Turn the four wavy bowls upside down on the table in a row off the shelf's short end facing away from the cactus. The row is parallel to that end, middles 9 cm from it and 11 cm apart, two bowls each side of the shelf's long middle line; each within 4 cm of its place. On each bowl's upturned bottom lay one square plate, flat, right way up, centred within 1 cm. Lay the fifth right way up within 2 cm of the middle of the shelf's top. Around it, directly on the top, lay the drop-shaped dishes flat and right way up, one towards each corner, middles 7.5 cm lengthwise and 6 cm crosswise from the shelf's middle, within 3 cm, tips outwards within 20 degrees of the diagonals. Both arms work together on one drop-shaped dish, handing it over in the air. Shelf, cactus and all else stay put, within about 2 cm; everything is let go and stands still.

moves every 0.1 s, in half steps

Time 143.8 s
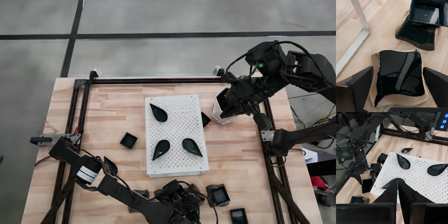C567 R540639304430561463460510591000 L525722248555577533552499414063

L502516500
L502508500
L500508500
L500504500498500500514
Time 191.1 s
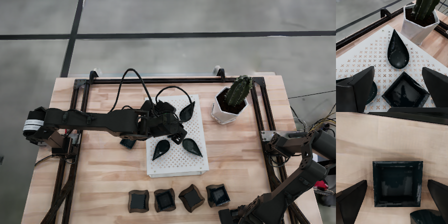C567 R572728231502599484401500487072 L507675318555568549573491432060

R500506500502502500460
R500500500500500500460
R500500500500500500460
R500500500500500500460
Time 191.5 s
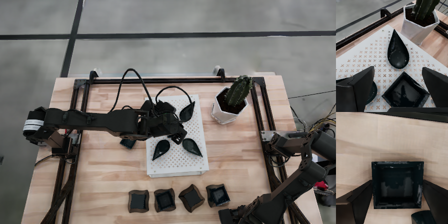C567 R572728231502599485401500487060 L507675318555568549573491432060

R500498498500500500460
R499482504
R501460504
R481442509495494495490
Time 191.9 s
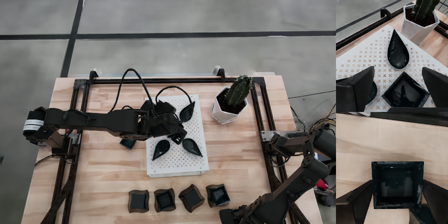C567 R571723232503599485401501487060 L507675318555568549573491432060

R463434511492488489490
R445436514492486487490
R441442512492486487490
R435446513492488487490
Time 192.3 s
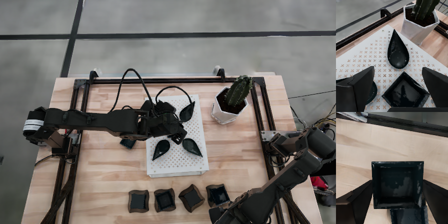C567 R560711234513597479403509479060 L507675318555568549573491432060

R433448513494488489490
R461470509497494492490
R486490504
hold
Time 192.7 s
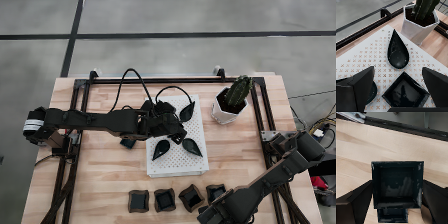C567 R554706235519596478404513475060 L507675318555568549573491432060

hold
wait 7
R465506511501498508490
R383520544507494521490
R324534583514492528490
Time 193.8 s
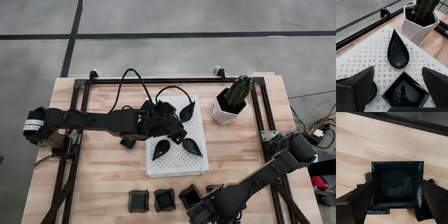C567 R539709240511597480404505473060 L507675318555568549573491432060

R348532585515494524490
R432516546510498511490
R487504508
hold
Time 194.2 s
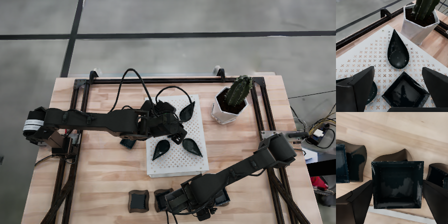C567 R526712248504599485404500470060 L507675318555568549573491432060

hold
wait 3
R500514502
R498526502
R498530502500498500490
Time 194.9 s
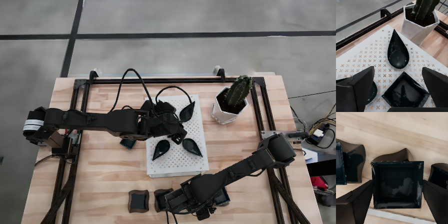C567 R525715249505599485404500471060 L507675318555568549573491432060

R498520500
R500516500
R500516500
R500514500
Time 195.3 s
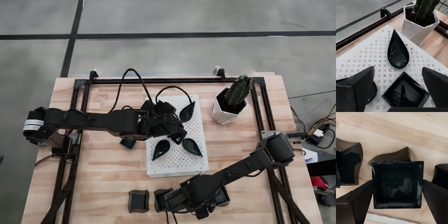C567 R525718249505599485405500470060 L507675318555568549573491432060

R502510498
R500506500500500500514
R500502500500500500513
R500500500500500500511
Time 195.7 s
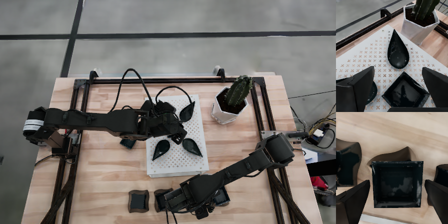C567 R525720249504599485405500470071 L507675318555568549573491432060

hold
hold
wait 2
R500478502
R501456504
